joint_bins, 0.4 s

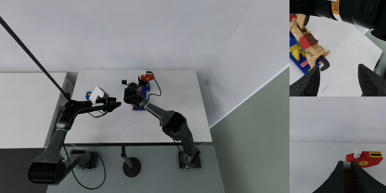R joints 52 117 -101 -63 58 78, 441 9 241, 88 -8 -47, -6 -100 7, 14. L joints -3 64 -46 -69 60 62, 250 107 273, 40 -79 -47, -69 -59 41, 53. Camera -120 -36 980, 50 -1 -87, 0 -100 1

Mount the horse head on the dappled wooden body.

130 131 124 129 130 127 0 128 128 128 128 128 128 143
